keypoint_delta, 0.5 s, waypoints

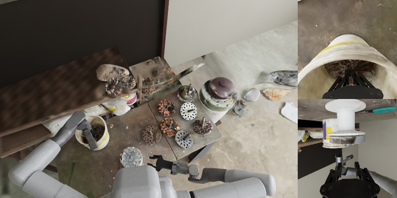R -2 1112 208, -94 24 25, -26 0 -96, 32. L -375 1136 374, 0 100 0, -87 0 -49, 7. Camera 1276, -1 87 50, 100 1 0

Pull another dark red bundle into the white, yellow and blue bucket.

R500500500499500496501500504 L502524500507501502494501495
